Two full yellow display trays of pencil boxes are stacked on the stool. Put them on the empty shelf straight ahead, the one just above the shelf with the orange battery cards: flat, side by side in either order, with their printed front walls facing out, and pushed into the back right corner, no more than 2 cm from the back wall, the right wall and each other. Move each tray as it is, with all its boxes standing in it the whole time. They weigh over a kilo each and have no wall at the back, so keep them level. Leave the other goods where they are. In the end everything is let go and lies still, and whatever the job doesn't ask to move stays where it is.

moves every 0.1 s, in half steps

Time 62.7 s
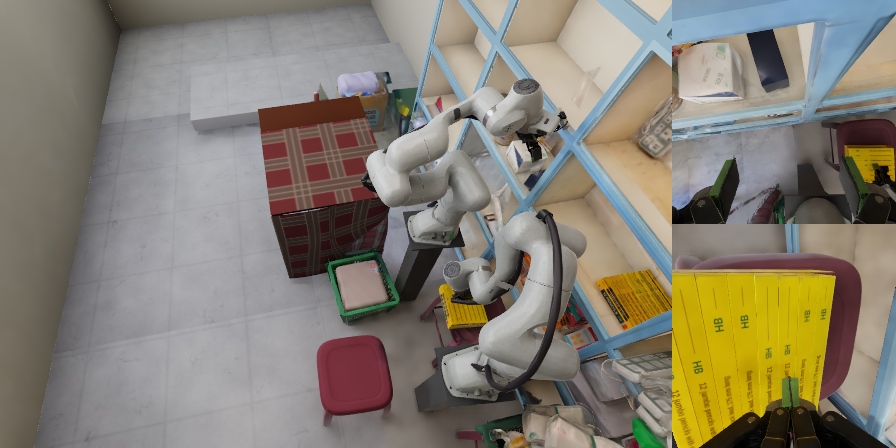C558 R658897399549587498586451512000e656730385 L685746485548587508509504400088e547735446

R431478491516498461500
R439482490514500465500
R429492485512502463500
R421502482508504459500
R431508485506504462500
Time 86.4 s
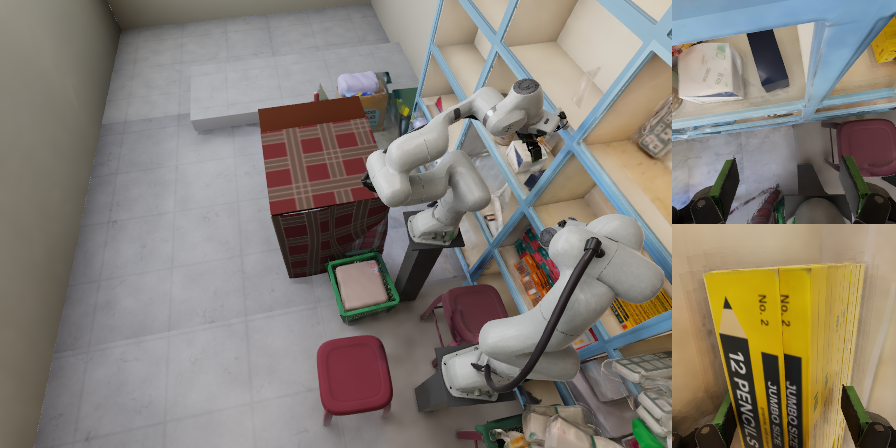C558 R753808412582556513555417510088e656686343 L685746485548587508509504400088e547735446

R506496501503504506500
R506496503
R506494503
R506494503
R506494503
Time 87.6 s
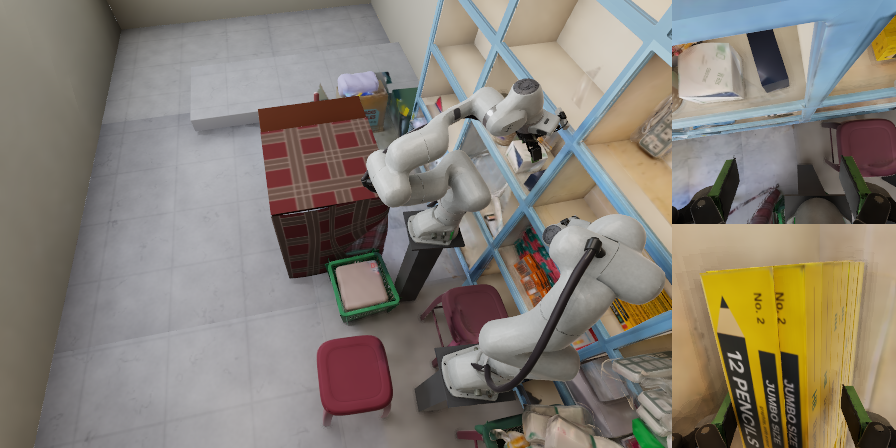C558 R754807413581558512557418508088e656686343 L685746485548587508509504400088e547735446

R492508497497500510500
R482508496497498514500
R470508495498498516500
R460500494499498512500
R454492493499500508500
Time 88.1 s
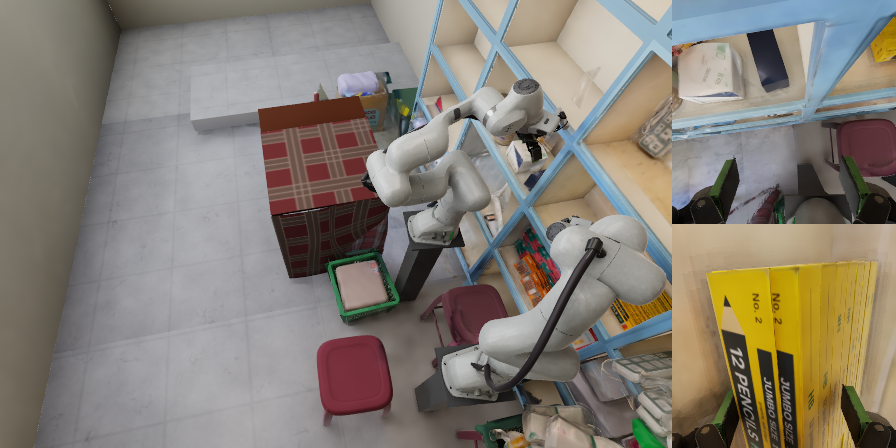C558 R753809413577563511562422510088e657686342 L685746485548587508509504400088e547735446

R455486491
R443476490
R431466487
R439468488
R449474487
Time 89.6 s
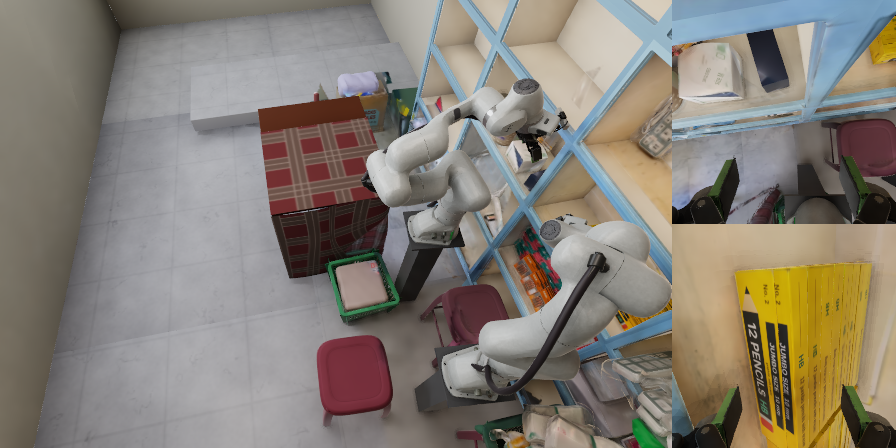C558 R743804411576564511564424510088e652682334 L685746485548587508509504400088e547735446

hold
R502504500
R502504500
R502504500
R502504500
R502504500
R480478496503500494500
R457454492503500488500
R431440485504500484500
R409432481504500484500
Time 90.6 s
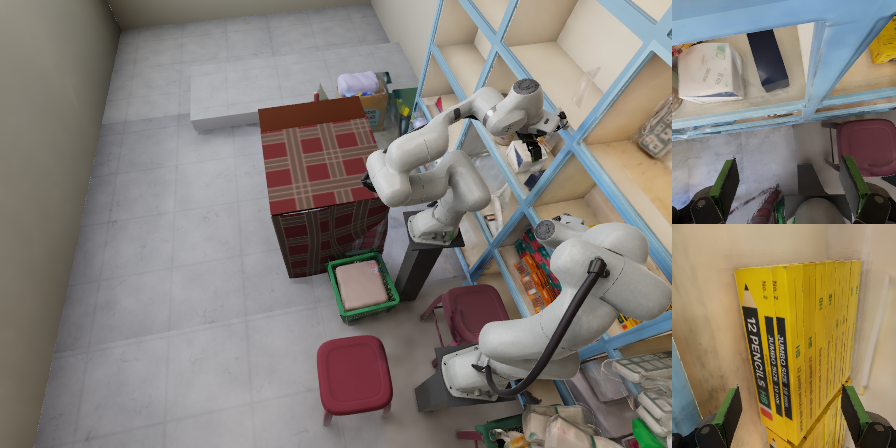C558 R739800410579561510560420509088e650681330 L685746485548587508509504400088e547735446

R416442478503500486500
R415450469503502488500
R415458463503504490500
R419466466503504490500
R415466467503504490500
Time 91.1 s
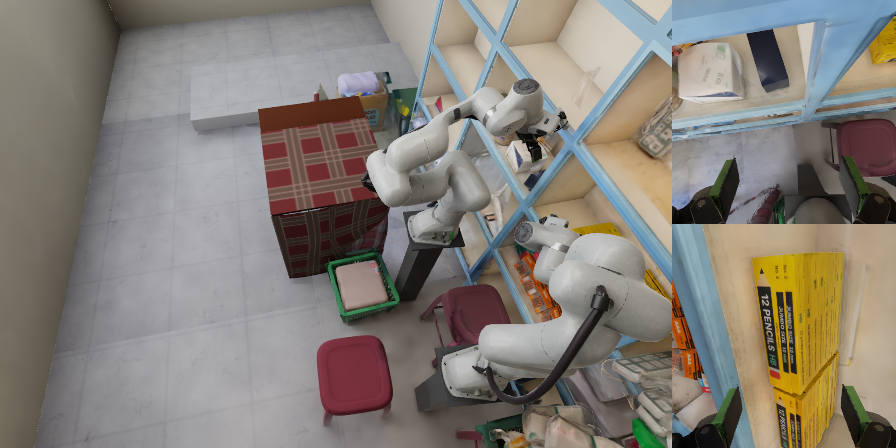C558 R725793405583555508554416507088e644678317 L685746485548587508509504400088e547735446

R415464467503504490500
R421464470503504490500
R442470480505502492500
R451472483505500492500
R457476486505500494500
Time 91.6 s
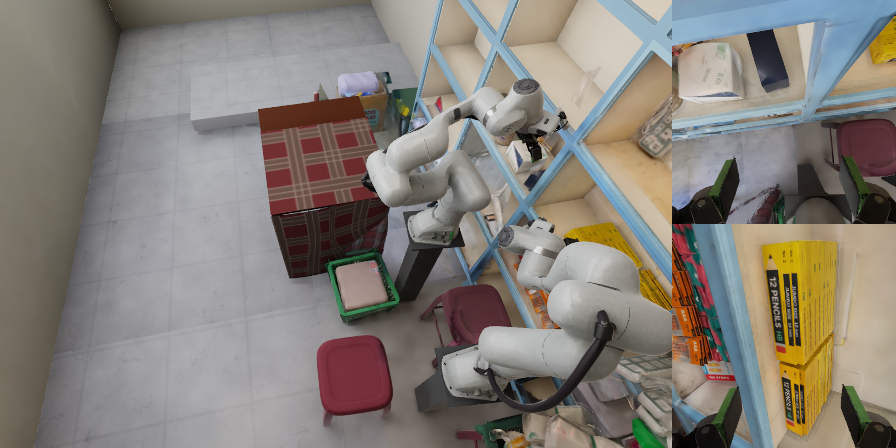C558 R713790399586551506550414505088e640678309 L685746485548587508509504400088e547735446

R459478488503502494500
R461478492
R466478497
R470480499
R472480497504498496500
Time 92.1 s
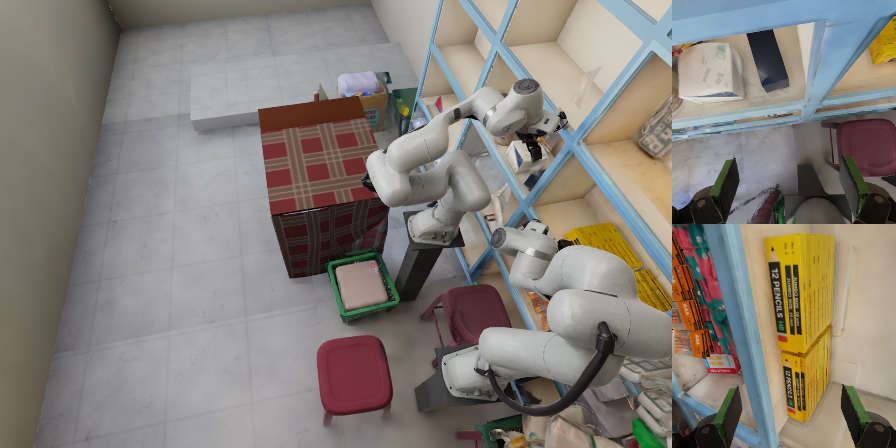C558 R708788397587549504549413505088e639678305 L685746485548587508509504400088e547735446

R474480497504500496500
R472480497504500496500
R476482502
R481484504
R487486507
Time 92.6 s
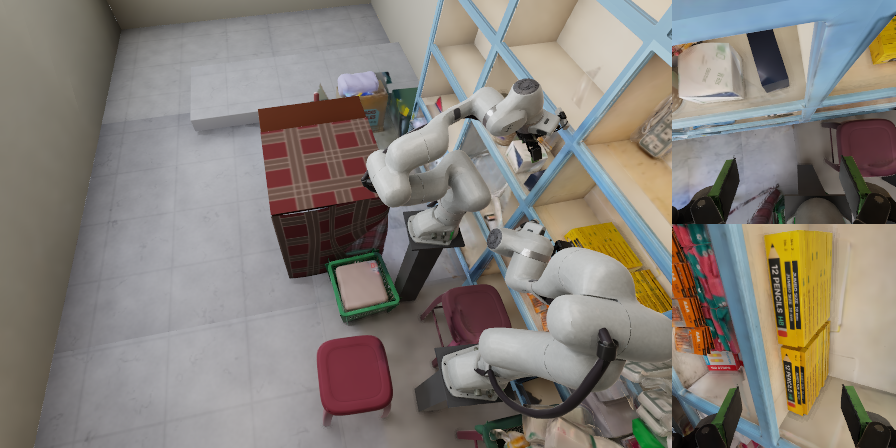C558 R705787396588548504548412504088e638678303 L685746485548587508509504400088e547735446

R489488507
R489488507
R491488505
R494490503
R496496502
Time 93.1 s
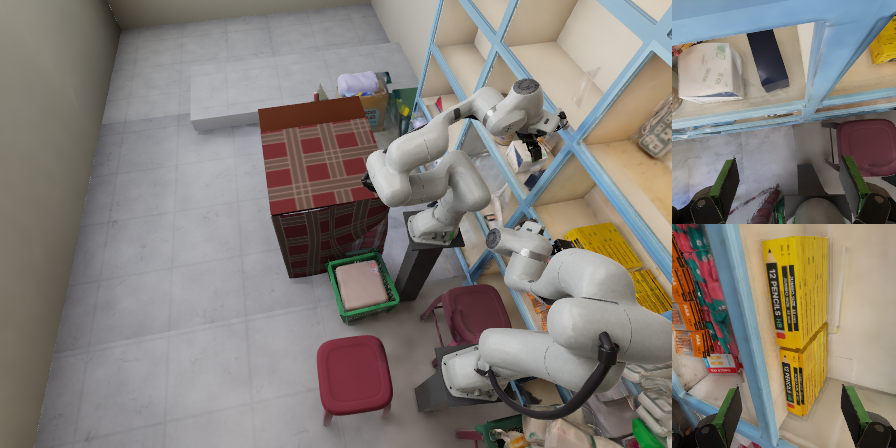C558 R704786397588547505547412503088e638678302 L685746485548587508509504400088e547735446

hold
hold
hold
hold
hold
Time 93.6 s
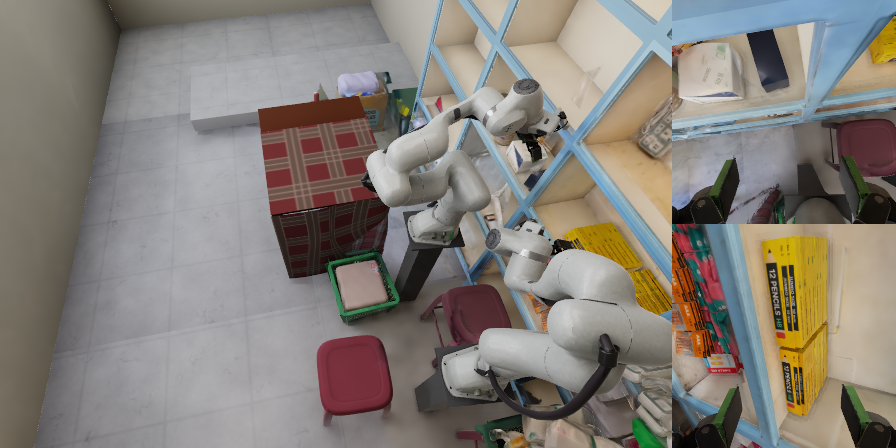C558 R704786396588547505547412503088e638678301 L685746485548587508509504400088e547735446

hold
hold
hold
hold
hold
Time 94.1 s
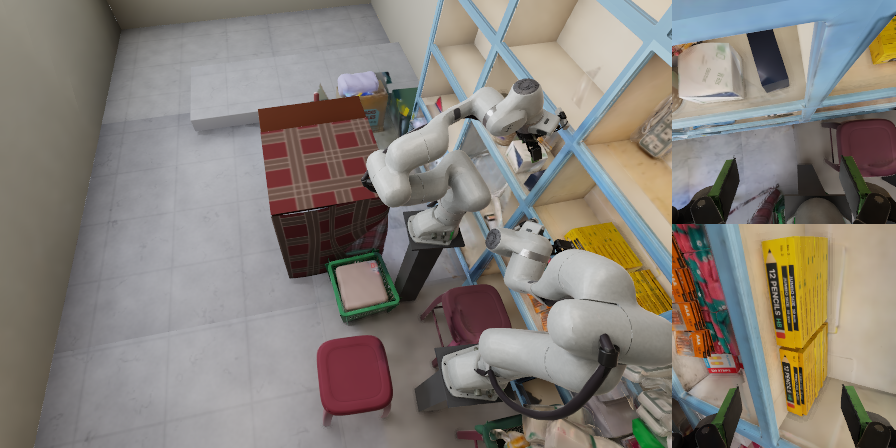C558 R704786396588547505547412503088e638678301 L685746485548587508509504400088e547735446

hold
hold
hold
hold
hold
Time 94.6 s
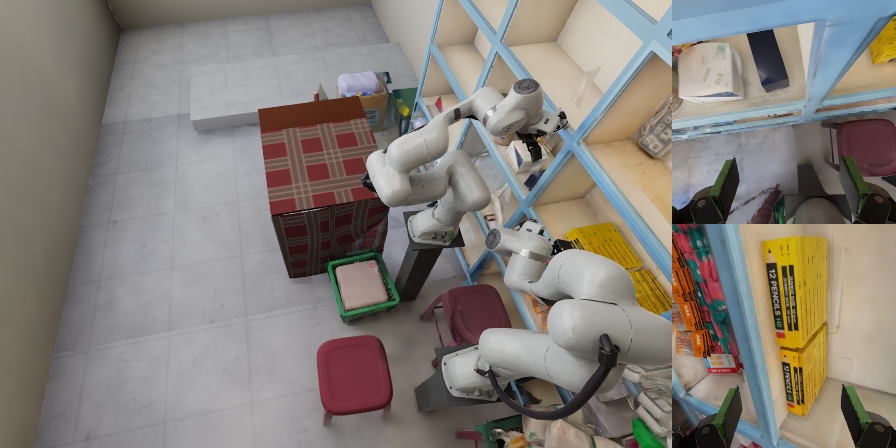C558 R704786396588547505547412503088e638678301 L685746485548587508509504400088e547735446

done
